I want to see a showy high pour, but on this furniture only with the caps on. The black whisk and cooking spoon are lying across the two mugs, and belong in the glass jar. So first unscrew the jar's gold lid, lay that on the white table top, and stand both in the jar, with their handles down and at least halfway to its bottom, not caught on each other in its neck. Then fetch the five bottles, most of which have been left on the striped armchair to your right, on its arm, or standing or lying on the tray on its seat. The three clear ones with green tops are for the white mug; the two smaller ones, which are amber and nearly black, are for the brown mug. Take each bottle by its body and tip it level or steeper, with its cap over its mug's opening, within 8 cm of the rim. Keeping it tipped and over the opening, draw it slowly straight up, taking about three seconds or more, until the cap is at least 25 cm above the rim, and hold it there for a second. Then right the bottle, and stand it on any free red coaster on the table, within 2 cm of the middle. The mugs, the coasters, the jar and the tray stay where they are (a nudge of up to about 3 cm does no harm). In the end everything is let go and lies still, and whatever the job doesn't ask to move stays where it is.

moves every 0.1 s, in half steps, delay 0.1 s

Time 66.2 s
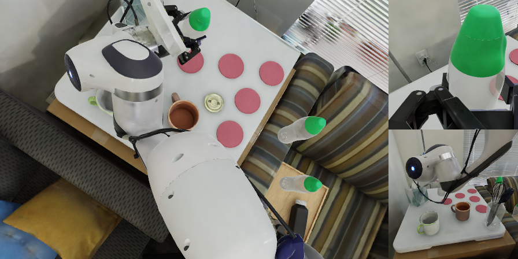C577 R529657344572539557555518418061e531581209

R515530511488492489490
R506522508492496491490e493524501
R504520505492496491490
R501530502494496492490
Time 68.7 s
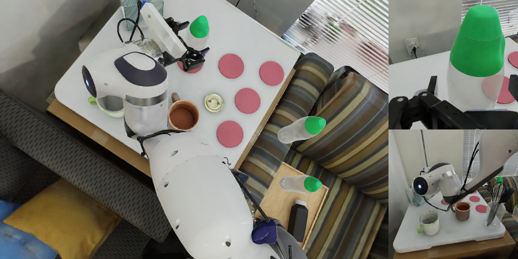C577 R532672346573538557562500421088e530594211

hold
hold
hold
R493494495
R485486489
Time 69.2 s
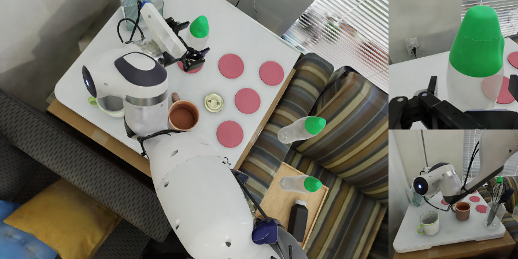C577 R532672346573537557562500421088e530593211

R469472476
R460462465
R463460453499506498500
R473464447499510498500
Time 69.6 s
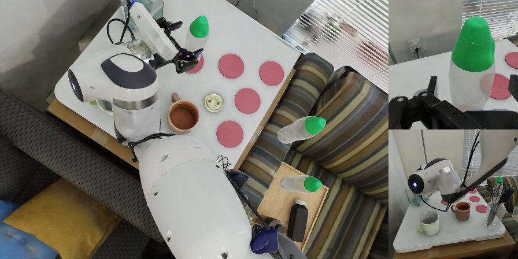C577 R526666341573537558562501421088e528586209

R494474443499516498500
R507480440500520500500
R521488438500522500500
R527492438500522497500
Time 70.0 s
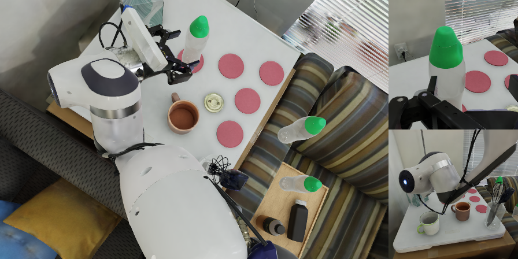C577 R525660330579536549552500415088e525578206

R536498441500524497500
R539500447500524500500
R544502453500524500500
R549502456500524500500
